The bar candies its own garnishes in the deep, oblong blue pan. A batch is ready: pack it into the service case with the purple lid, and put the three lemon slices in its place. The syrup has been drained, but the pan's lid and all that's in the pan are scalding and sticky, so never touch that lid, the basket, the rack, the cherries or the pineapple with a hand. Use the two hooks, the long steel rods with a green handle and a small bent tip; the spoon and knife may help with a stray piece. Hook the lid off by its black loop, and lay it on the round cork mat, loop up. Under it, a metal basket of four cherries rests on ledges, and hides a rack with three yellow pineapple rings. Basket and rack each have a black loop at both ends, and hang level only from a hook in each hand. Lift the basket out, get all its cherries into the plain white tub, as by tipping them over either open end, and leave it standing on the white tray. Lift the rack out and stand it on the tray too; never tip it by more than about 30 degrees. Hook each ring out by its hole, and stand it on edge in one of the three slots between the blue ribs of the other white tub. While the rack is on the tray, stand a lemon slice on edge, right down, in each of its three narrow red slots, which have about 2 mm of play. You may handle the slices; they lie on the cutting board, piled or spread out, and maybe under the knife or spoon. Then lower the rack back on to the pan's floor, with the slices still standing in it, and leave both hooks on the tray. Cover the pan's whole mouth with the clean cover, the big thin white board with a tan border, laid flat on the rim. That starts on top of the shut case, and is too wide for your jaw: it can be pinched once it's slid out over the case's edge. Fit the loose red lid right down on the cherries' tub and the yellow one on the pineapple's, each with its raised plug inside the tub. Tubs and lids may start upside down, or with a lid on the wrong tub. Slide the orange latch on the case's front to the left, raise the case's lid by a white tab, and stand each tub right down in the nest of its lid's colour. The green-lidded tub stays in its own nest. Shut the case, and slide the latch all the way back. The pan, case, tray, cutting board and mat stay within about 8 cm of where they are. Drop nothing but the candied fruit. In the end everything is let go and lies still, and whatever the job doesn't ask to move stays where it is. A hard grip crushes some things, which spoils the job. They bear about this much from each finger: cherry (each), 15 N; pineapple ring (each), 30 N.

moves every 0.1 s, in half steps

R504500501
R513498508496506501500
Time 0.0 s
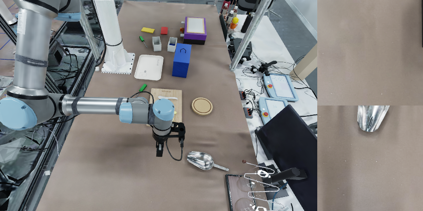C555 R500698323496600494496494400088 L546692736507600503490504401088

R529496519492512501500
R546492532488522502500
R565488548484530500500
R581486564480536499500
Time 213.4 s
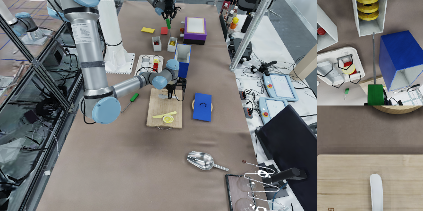C555 R520741433500600500492500400015 L521685585497558419595476479026

R499512504
R501512504
R501512504
R500512502
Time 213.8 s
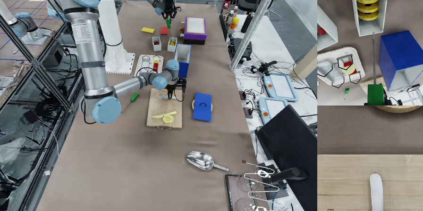C555 R520742433500600500492500400015 L521685585497558419595476479026

R498510502
R498508502
R498506502
R498506502
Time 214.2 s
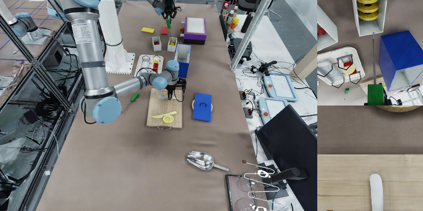C555 R520743433500600500492500400015 L521685585497558419595476479026

R498504502
R498504502
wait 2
R500502502500498500536
R500502502500498500536
R500502502500498500536
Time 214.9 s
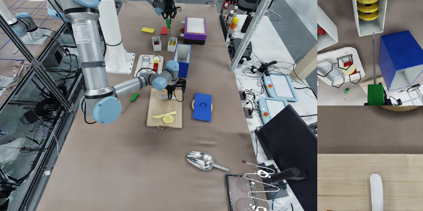C555 R520744433500600500492500400019 L521685585497558419595476479026

R500500500500498500536
R500500500500500500528
R500500500500500500513
hold
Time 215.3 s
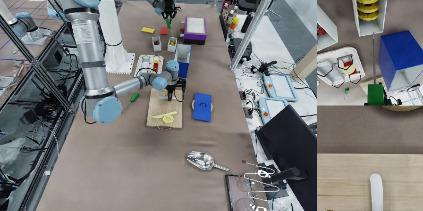C555 R520744433500600500492500400050 L521685585497558419595476479026

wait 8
R500458498
R499416496
R493384479494508499500
R489366459487516496500
R482358436481528494500
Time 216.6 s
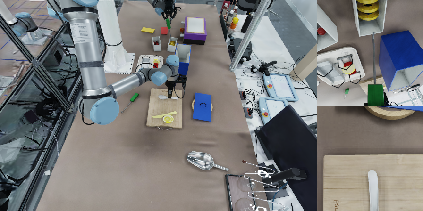C555 R519732432501600498490498401050 L521685585497558419595476479026

R476356418475536493500
R479390430479530495500
R483424448485522496500
R490456467492514497500
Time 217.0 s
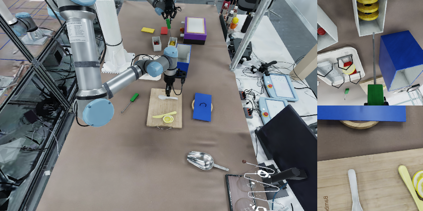C555 R517718424502599490478490403050 L521685585497558419595476479026

R494478483496508499500
R499488490
R499494494
R499496496
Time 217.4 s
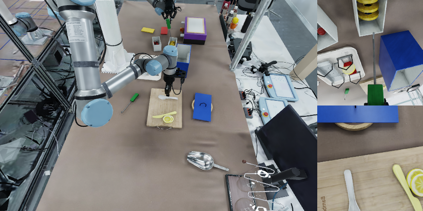C555 R516717422502599488475489404050 L521685585497558419595476479026

R499498496
R499498496
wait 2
R499502496498502500500
R499508490494506499500
R498518482488514498500
R495532474481524494500
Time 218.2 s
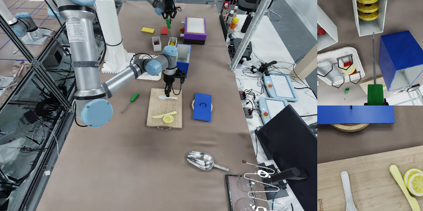C555 R516717421503599486472487405050 L521685585497558419595476479026

R490544465475532491500
R486556455468540488500
R483562448462548483500
R480564440457552477500
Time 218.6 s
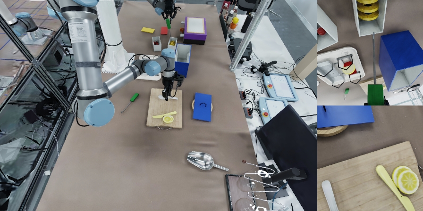C555 R515723415504596473457477413050 L521685585497558419595476479026

R480564434454554470500
R479562432451554464500
R479556432450552458500
R480550434450548452500
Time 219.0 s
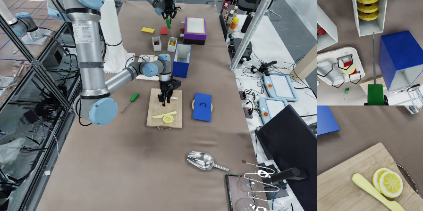C555 R513730408507589455437469428050 L521685585497558419595476479026

R482542440451544446500
R485534445452538442500
R488526455456530439500
R490518465462524438500
